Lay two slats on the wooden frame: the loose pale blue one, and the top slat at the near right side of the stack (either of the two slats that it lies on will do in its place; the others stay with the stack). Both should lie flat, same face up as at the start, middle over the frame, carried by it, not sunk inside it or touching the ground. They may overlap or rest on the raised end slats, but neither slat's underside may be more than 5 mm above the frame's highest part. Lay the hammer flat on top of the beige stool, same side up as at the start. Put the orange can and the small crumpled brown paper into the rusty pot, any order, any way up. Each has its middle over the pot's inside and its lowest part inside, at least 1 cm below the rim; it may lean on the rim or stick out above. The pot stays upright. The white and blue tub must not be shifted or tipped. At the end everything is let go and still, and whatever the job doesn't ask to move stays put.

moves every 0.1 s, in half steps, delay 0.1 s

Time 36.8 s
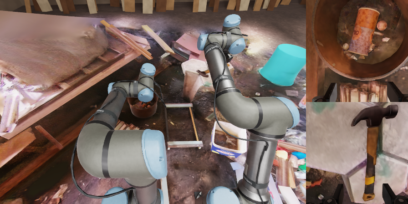C549 R616645468520594528455483588060 L469686411474595517580531449074

L429574396
L426586375
L430594359
L440596348
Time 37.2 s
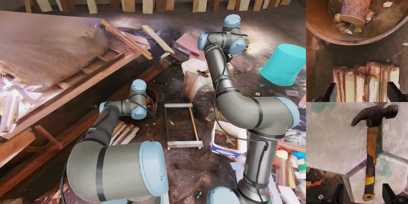C549 R616645468520594528455483588060 L457700392474595517580531449074

L454594348
L467586356
L479574374
L487558401
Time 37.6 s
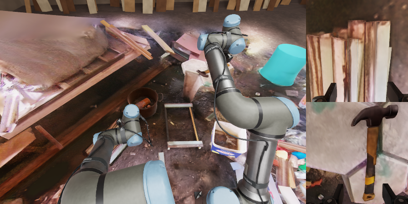C549 R616645468520594528455483588060 L449716365474595517580531449074

L495538437
L498516473
L499504494
hold
